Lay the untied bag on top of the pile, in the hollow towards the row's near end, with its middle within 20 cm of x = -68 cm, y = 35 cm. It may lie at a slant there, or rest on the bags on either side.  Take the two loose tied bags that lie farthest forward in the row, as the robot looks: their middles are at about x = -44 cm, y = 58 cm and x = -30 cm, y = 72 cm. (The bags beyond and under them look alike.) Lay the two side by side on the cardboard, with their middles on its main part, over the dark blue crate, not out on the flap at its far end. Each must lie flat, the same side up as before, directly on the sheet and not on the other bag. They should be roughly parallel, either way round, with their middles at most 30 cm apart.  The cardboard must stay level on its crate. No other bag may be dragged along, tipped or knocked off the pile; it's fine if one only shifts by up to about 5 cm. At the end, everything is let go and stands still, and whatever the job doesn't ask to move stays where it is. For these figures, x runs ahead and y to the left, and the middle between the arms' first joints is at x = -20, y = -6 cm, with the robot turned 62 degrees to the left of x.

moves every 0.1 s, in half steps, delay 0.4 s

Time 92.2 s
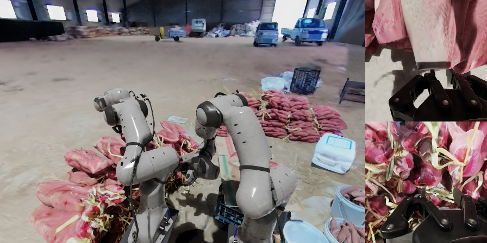C527 R476701487420531552560530574063e539569416 L390680548525593474437495422033e427592462

R502508508 L616476445492500477500
L618480441491500480500
R495498496 L617482440492500482500
R496496493 L616482441493498483500
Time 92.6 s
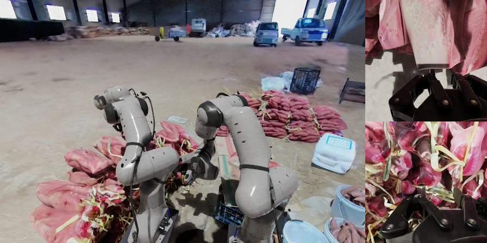C527 R476703489421531553561531573063e540571418 L393676546527592473437496423033e428588461

R497496495 L616484441493498483500
R500496496 L617486438493498483500
R500496496 L613486440496498484500
R500496496e513496502 L611488441496498484500
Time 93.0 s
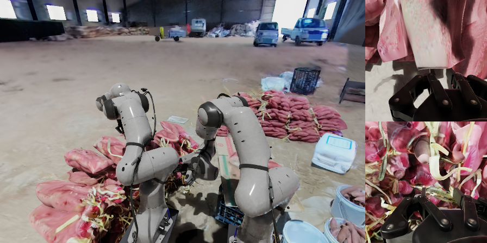C527 R475704489421531553561530573063e540572419 L401679540529591471437496423033e431580458

R501496497e513496502 L598484450496498484500
R502494499 L598486450494500485500
R505494502 L597488453494500485500
R503494501 L596490454494500485500
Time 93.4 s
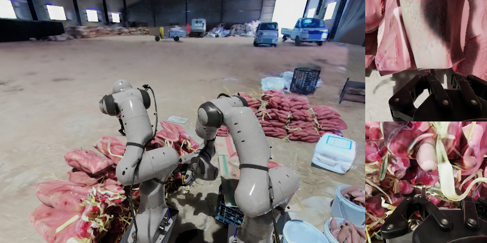C527 R475704489421531553561530573063e541572419 L406680536530591471437496423033e433575456

R502496499 L589490455494500485500
R501498497 L589490455494500485500
L587492459494500485500
L588494456494500485500
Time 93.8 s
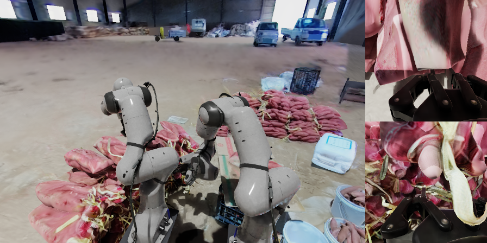C527 R476704489421531553561530574063e542572420 L410681533530591470437496423033e435571454

L589494458493500483500
L589496458493500483500
Re512500505 L583494461493500483500
Re512500505 L575494463494500485500
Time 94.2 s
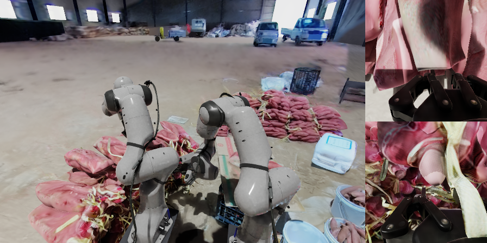C527 R475703489421531553561530574063e542571420 L413682531530591471437496423033e436569452

L570492466495500487500
L563492470495500487500
L556490474496500489500
R496498497 L550490479496500489500
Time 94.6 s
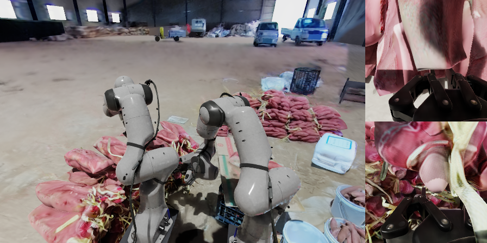C527 R475703489421531553561530574063e543571420 L416682530532590470437496422033e437568452

R496498497 L548490480496500489500
L547490481496500489500
L545490482497500490500
L537488484498500492500
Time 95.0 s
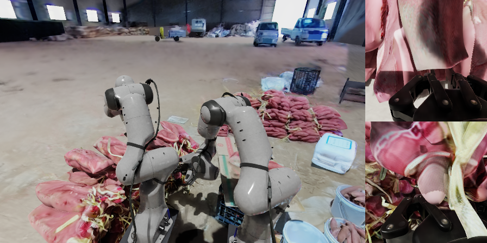C527 R476703489421531553561530574063e543571420 L418682529532589469437496423033e437567451

L533488486498500492500
L530488488498500492500
L528490489498500492500
L528490489498500492500
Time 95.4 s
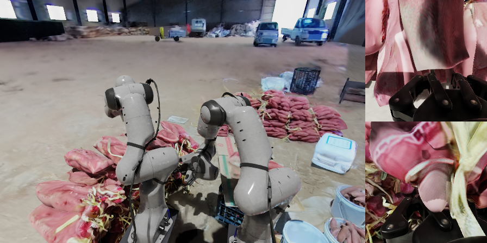C527 R475703489421531553561530574063e543571420 L420682528533589469437496423033e438567451

L526490490498500492500
R510496492500502500500 L538486486498502492500
R516492484500504500500 L548480483498504492500
R518476483501506502500 L556472478497504490500
R516462487501508502500 L562464475496506489500
R506448499504506503500 L557460475496504489500
R498440505505506504500 L551456476496502489500
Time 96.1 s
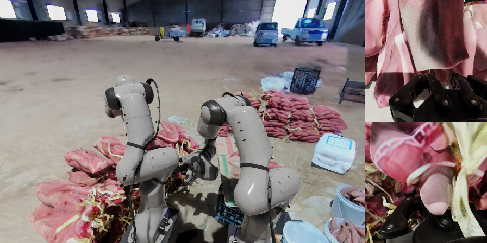C527 R476703488421531552561530574063e544570420 L421682527534589468437496423033e438566450

R485418518506504506500 L543454479496502489500
R474396528507502505500 L539450479495500487500
R467376532507502505500e528438443 L541450475495500487500
R461360533507502508500e530430435 L546452472494500485500
